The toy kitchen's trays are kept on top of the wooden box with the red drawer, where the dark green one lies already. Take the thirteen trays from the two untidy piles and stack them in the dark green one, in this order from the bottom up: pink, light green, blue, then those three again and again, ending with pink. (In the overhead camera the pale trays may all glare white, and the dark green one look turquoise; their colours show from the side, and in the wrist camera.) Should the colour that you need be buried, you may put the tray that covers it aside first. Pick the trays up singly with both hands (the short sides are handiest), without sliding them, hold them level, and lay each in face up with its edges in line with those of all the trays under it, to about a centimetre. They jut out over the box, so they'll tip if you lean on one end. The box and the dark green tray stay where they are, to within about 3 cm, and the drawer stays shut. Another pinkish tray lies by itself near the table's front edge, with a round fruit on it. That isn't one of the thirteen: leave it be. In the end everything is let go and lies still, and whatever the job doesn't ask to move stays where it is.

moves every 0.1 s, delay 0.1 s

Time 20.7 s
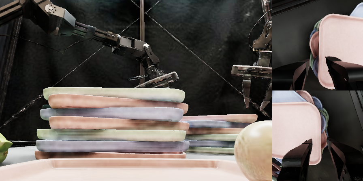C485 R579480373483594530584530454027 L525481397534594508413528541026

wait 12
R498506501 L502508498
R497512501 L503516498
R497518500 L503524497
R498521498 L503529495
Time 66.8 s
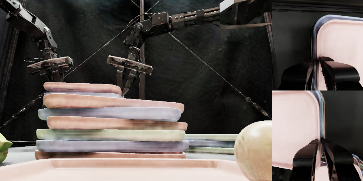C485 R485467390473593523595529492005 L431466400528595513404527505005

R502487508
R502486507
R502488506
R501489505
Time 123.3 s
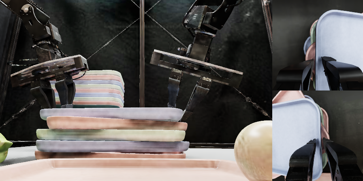C485 R515493333476585547592535483012 L463493340530594514405529512012

R500501499500499500489 L498502500500500501489
R500500500500500500489 L498502501500500501489
R499500500500500500495 L498502500500500501493
L498502500500500501493
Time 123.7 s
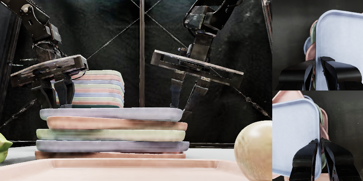C485 R516493333477585547592534483005 L463493340531594514405529512008

L499501500500500500493
L499502500
R499493500 L499496500
R499486499 L499489500
R495472500 L496476500
R491459500499500501497 L493464500500499500500
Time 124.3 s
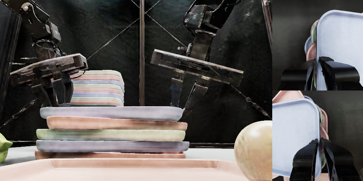C485 R516492333477585547593533484005 L462492340530594514405528512005

R487447501 L489451501
R484439503499499502497 L486444502500498500500
R481432507 L482438505
R479430510 L481436508
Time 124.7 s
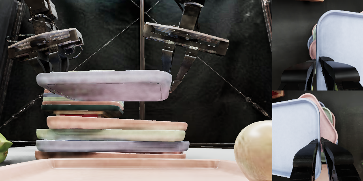C485 R511476334477585547593533486004 L458476340529595514405528511005

R477431516499500503497 L479437513500498499496
R477432522500499503497 L478438518
R476440530 L477445526500497499496
R475446536 L476451532
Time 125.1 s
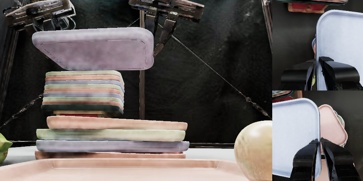C485 R504455339476585546594533488004 L450455344529595515404528510005

R475457545500499502497 L476463542500497500496
R476466553 L477471548500497500496
R477477560 L478483555500497499496
R478485564500499503497 L479490559500497499496
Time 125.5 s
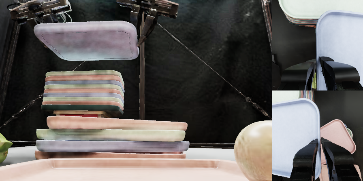C485 R496444354475585546594533490004 L441444359529595515404528508005

R480493567 L481499562500497499496
R481497568 L482503563500496498496
R483501563500499503497 L484508560500497499496
R485503561 L486510557500497498496
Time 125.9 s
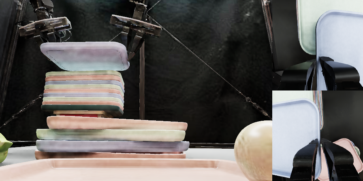C485 R489445376475586545594532491004 L435445379528595515404527506005

R488503551 L489510548501497498496
R490502542501500503497 L491509539501498498496
R495497526501500503497 L495503524
R498491514501500503497 L498496513502499498496
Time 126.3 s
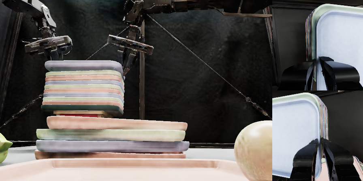C485 R485450391475586544595532492004 L431450394528595514404527504005

R499488507501501503497 L500493507502499498496
R499487506502501503497 L500493506503499499496
R500487506502501503497 L500492505503499499496
R500487505502501503497 L500492505503499498496
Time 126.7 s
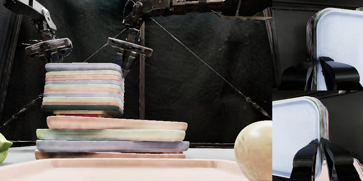C485 R485451393475586544595532493004 L431451395528595514404527504005

R500488504501500503497 L501494504
R500490503501500503497 L500496502
R500492501 L500497502
R500492500 L500498500
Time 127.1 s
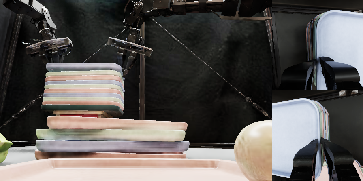C485 R484450394474586545594533493004 L430450396528594516404528503005

R501494500
R501493499
R501495499
R500497499
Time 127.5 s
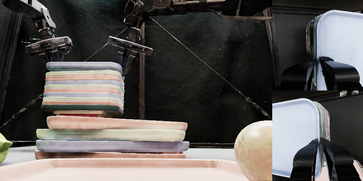C485 R484449394473585545594533493004 L431449397529594517404529504005

R500498499
R500498499
hold
hold
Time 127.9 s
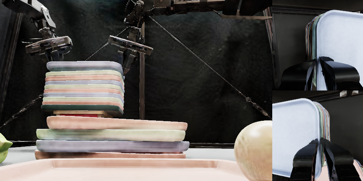C485 R485449394473585545594534493005 L431449397529594517404529503005

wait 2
L500502501
R500500500500502500497 L500502502500501500496
R500503500 L500505503500502500496
R499506501501502499497 L500509504501502499496
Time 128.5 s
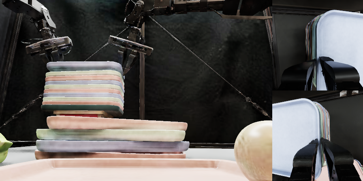C485 R485449394473585545594534492005 L431449397530594517405529504005

R500509501 L500512503
R499513500 L499514500
R499511499 L499511499
R500506499 L500507499
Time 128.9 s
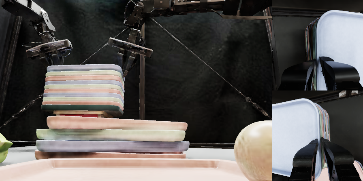C485 R485450395473585546594534491005 L431452398531593519405530506005

R500504500501500499514 L500505499499501501514
R500504499501500499510 L500504498499501501510
R500505498500499498506 L499503498499501500506
R500511498499499496500 L499502498
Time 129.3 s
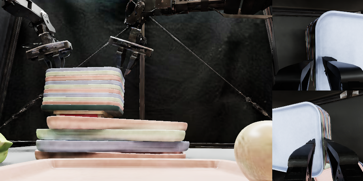C485 R485449396472583548592537490014 L431453398531593518405530506014

R500511497499499496500
R499510498500498497500
R498506498500498498507 L499499500500499500508
R499502498500499499507 L499497501500499500508
